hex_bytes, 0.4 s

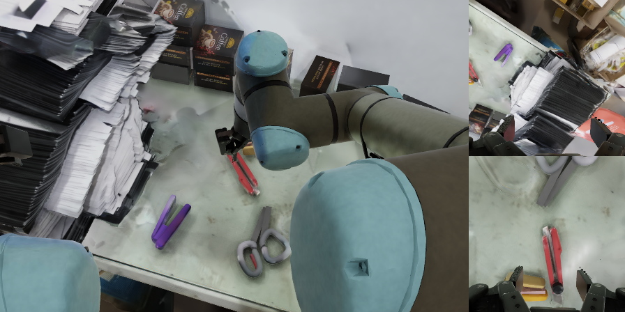R 32 788 604, -4 98 17, -96 1 -26, 65. L -292 453 327, -11 86 50, -96 3 -27, 88. Camera 893, 0 80 60, 100 0 0

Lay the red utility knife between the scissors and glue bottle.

7E78348B87987B368943E800800800800800800000
